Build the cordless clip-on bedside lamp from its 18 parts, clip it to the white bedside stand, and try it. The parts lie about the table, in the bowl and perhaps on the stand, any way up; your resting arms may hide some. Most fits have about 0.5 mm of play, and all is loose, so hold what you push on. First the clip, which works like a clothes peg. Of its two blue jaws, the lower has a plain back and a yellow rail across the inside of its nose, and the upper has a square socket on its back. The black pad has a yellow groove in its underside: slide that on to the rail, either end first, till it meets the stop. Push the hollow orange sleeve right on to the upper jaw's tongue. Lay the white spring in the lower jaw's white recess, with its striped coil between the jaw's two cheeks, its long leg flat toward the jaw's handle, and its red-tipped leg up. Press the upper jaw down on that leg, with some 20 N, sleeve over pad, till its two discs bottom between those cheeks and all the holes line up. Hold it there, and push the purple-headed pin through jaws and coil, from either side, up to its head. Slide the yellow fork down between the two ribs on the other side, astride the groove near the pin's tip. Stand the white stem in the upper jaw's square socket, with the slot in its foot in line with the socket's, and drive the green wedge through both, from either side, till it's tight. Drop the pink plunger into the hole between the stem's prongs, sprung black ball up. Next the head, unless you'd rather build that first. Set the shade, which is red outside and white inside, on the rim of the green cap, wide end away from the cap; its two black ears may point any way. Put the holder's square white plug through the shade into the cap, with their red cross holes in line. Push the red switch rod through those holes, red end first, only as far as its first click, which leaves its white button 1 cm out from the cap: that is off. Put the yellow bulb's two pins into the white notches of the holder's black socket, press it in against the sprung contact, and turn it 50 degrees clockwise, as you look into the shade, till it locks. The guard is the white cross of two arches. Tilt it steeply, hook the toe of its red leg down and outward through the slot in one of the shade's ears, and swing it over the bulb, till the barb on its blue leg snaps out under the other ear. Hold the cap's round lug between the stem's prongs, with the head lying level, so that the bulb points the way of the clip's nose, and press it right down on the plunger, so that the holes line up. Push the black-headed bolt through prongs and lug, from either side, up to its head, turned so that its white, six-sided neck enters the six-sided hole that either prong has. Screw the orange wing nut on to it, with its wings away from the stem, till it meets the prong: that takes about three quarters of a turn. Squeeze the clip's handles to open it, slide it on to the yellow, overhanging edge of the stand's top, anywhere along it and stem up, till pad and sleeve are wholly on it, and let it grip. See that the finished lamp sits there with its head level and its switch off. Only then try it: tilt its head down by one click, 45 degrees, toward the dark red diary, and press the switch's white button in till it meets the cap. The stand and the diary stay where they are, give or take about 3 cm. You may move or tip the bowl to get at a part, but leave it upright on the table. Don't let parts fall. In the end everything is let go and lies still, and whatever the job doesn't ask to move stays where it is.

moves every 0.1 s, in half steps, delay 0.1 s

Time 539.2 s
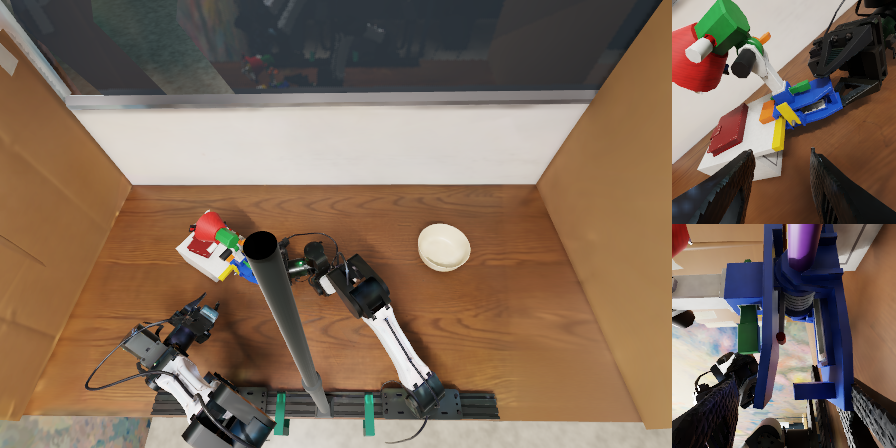C556 R435730356403498476498600501065 L412714333533525591574553458036

R516518493497500497500
R533532488494498495500
R546524491494498495500
R552516493494496495500
R546504491495496496500
R535494485497494497500
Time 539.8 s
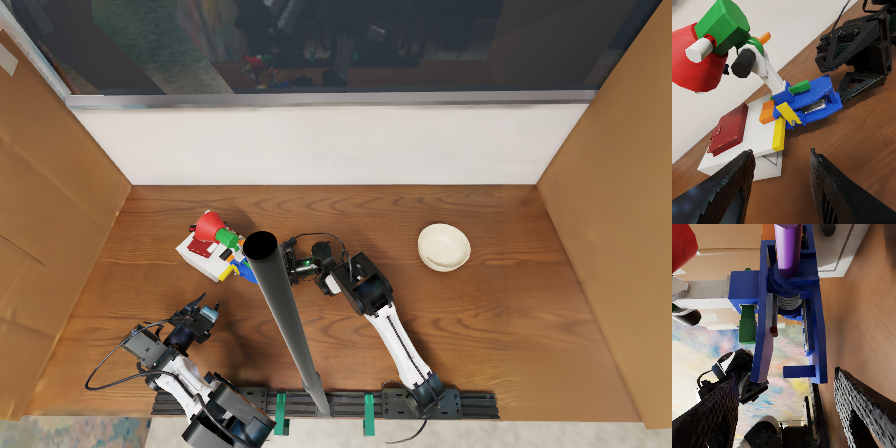C556 R441732359402498479498600502065 L412714333533525591574553458036

R528492484498492499500
R524486486500492500500
R524486489500492500500
R523488490500494500500
R522488489500494500500
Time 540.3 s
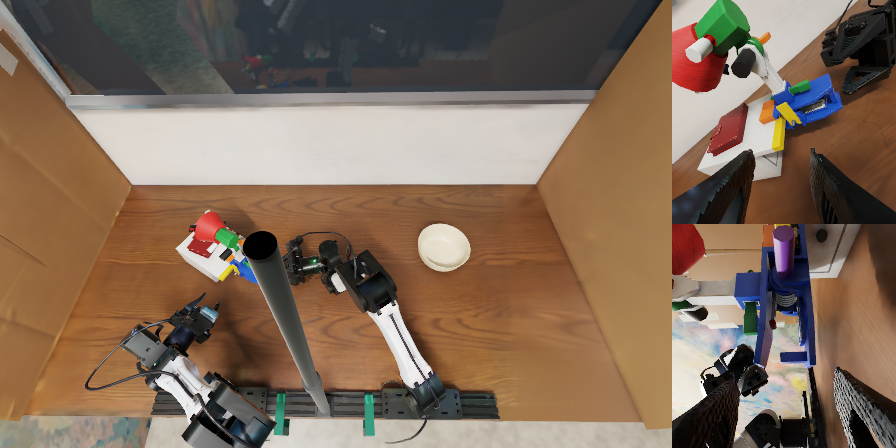C556 R446732361402498479497600503065 L412714333533525591574553458036

R520490491498494499500
R517492488498492499500
R513492484498492499500
R508492483498494499500
R505492484498494499500
